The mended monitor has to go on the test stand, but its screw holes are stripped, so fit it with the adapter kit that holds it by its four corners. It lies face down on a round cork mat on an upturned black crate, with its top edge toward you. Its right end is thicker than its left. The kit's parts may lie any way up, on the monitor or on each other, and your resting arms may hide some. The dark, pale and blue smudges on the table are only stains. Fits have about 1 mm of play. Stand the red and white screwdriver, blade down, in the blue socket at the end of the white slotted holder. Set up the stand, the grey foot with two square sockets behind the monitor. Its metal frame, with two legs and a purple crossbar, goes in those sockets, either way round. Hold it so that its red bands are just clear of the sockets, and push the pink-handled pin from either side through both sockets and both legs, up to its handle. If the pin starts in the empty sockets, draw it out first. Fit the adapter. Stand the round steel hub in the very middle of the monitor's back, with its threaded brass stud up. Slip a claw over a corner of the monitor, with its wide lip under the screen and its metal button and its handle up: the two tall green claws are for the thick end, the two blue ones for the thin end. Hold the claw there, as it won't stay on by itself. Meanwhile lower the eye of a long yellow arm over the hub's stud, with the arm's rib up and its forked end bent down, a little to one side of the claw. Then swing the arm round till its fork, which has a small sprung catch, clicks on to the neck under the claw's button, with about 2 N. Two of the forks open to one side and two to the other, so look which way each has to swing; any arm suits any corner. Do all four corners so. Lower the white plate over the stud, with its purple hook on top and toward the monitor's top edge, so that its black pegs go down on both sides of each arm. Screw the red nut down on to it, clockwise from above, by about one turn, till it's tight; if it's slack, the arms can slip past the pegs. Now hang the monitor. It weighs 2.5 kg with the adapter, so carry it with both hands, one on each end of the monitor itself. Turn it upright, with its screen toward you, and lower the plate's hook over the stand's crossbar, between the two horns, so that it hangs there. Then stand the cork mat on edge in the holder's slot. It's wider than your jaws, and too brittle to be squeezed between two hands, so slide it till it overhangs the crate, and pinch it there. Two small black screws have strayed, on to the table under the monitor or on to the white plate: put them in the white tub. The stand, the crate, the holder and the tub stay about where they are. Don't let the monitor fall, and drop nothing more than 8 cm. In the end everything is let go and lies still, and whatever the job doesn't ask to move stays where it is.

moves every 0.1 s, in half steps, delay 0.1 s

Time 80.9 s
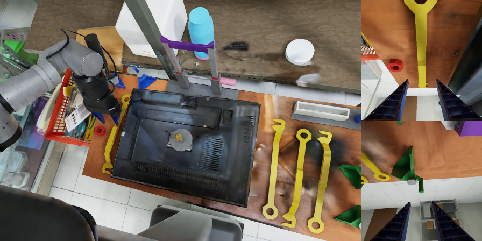C572 R590687220487587453596500472042e568588217 L396696303492592463597499476053e372602284

hold
hold
hold
R498514492498500501494 L498514494502500499478
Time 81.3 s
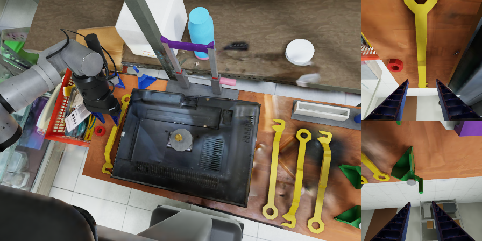C572 R590687220487587453596500472042e568588217 L396696303492592463597499476053e372603284

R495528485498502501494 L496530489502500499478
R494532481 L494536481498502501488
R497526482 L497530484
R498520486 L495524489
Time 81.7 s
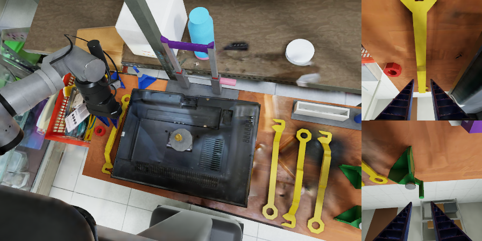C572 R589692218486587452596500472037e567591217 L396701301492593463597499476032e372605283

R500512492 L496516493
R500512494 L496514493
R498512494 L498514492
R500510492 L495514491
